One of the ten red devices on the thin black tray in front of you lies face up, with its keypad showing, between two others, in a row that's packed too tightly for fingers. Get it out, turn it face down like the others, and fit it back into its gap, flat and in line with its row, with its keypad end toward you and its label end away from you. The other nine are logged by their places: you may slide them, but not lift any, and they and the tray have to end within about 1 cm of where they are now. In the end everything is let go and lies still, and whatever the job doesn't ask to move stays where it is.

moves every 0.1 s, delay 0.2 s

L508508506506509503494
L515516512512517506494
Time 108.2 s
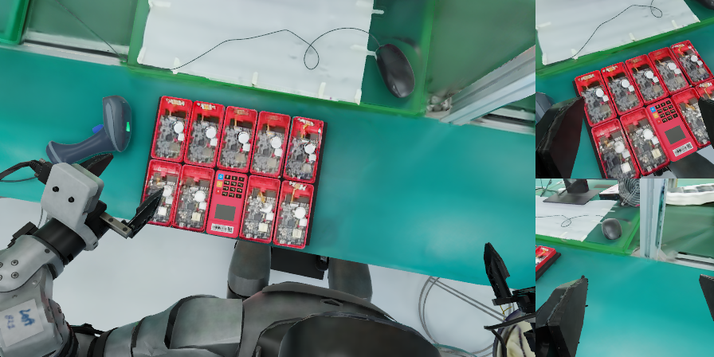C587 R591636236479526594598506520080e565643175 L455618259544560567585496448080e435615198

L524527518519530511491
L531532521522538515494
L533535520522544518491
L532535516521545519493
L528535511518546521491
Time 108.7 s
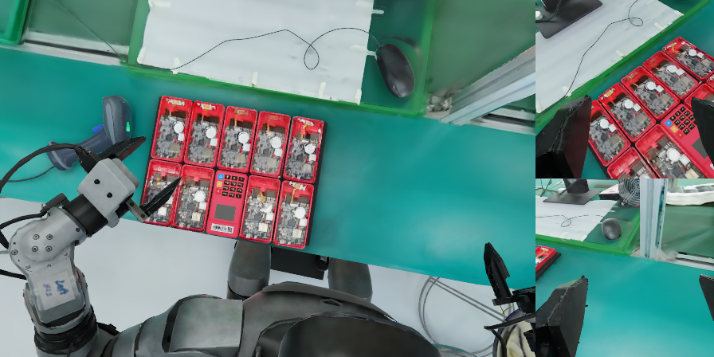C587 R591636236479526594598506520080e565643175 L462627266561550561562518424068e437622198

L526533508516546521493
L522530504514546522491
L519529501512546523493e497483546
L516527498511546524491e500477546
L513525495509545524494
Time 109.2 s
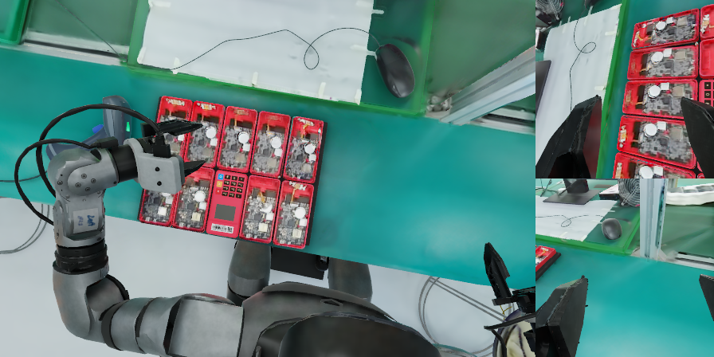C587 R591636236479526594598506520080e565643175 L473639272576559528493550414053e437625214

L511523492507544524491
L508522490505544527493
L504520489504543529490e514474538
L500519487503542531493
L498519484502541532500
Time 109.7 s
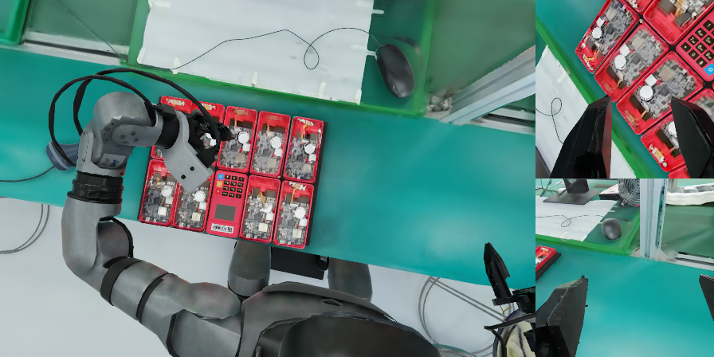C587 R591636236479526594598506520080e565643175 L480647273555583492425545452039e441618235

L497518482501540532500
L496514483500532527500
L495510486499524521500
L497505491499513511500
L500501496499506504500
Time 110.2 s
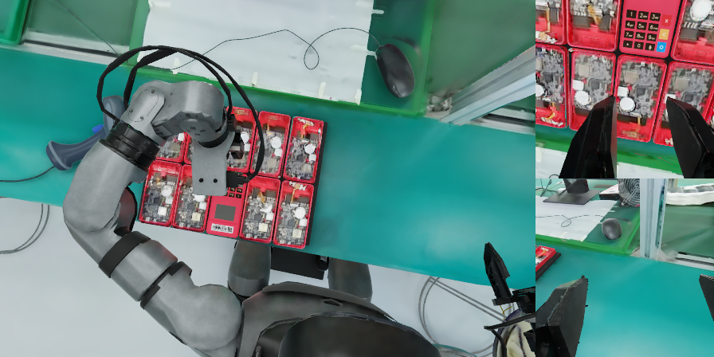C587 R591636236479526594598506520080e565643175 L481652268505598479400506506034e448606248

L501499499
L503496502
L504495502
L504495502
L504496501
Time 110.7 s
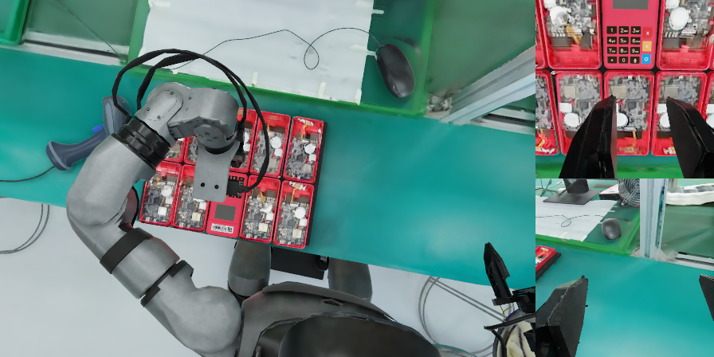C587 R591636236479526594598506520080e565643175 L479654266495597477401498514034e450604249

L503497501
L502498501
hold
hold
hold
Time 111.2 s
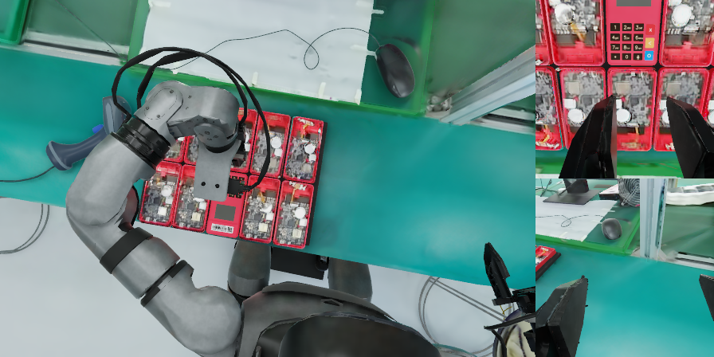C587 R591636236479526594598506520080e565643175 L480653267496597478401500514034e451604250

L503504514504500500500
L506509527507500499500
L507518544513500498500
L506523554517499498500
L505528559521499498500
L503530560523499498500e523518510
L499532552525499498500e509518502
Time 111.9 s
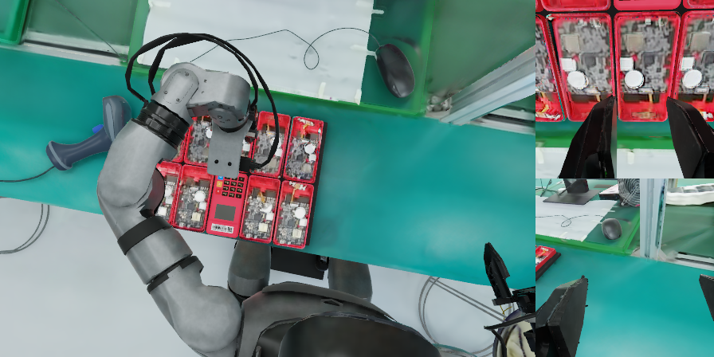C587 R591636236479526594598506520080e565643175 L486660281501600493401502517034e457610254

L496532544525499499500
L497527527518500500500
L499518516511502501500
L499510503502502501500
L497507496498501502500
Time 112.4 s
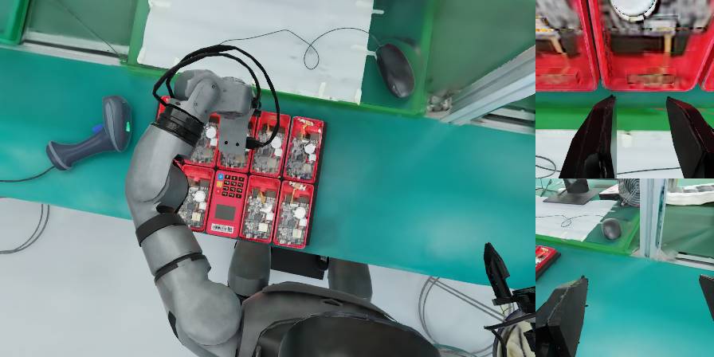C587 R591636236479526594598506520080e565643175 L487674298505597522401501517034e461618255

L495505489493501503500
L494503485491501503500
L494503482488501504500
L493503479487501504500
L492504477486501505500
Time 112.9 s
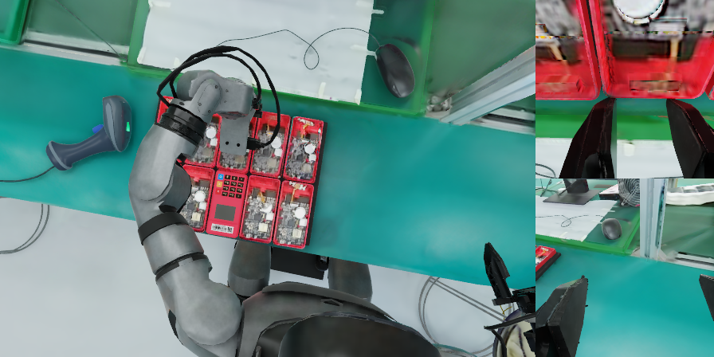C587 R591636236479526594598506520080e565643175 L487675297505598518401502517034e462619256

L492505477487502504500
L493505481490502504500
L493504483493502503500
L494502488495502503500
L496501492496502502500
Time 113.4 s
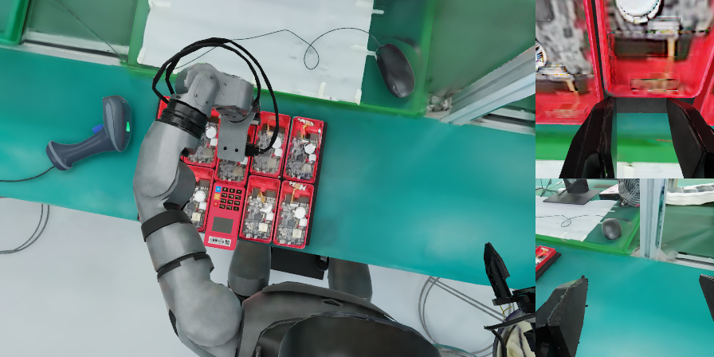C587 R591636236479526594598506520080e565643175 L486675290502600503401502516034e464618257

L495492496496501503500
L496482498496501503500
L495477489493500503505
L494477479489500503505
L491481453484500503515e473479490
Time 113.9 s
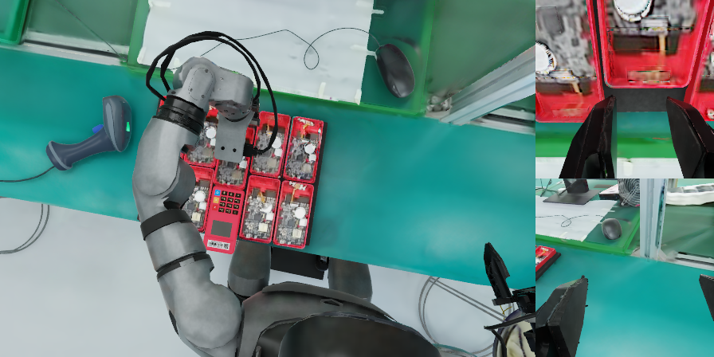C587 R591636236479526594598506520080e565643175 L485671288500600498401500517035e463615257

L488483433482500503513e461476480
L486493416480500504519
L491500411480501503513
L490504413482501503518
L489506415483501503513
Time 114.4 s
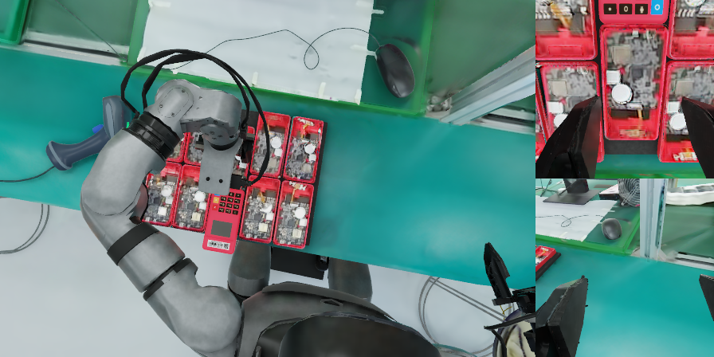C587 R591636236479526594598506520080e565643175 L480662266496597477401500515059e452607250

L491507432486501502512
L492508449489501502506
L495506472494501502500
L496504486497500502500
L497502494
